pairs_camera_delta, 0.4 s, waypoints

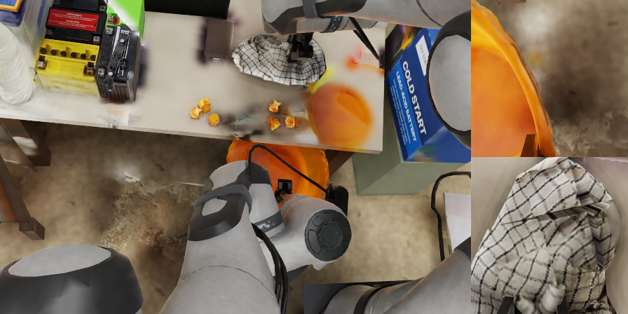R 115 -218 989, -14 35 93, -3 -94 35, 32. L 80 106 992, -12 1 99, -7 100 -2, 5. Camera 1234, 14 -35 -93

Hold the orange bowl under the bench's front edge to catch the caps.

R: position x=+0 y=+1 z=+0 rotation rx=-0.1 ry=+0.0 rz=+0.0 grip=-32 | L: position x=+2 y=-1 z=+4 rotation rx=+0.4 ry=+0.1 rz=-0.1 grip=-5
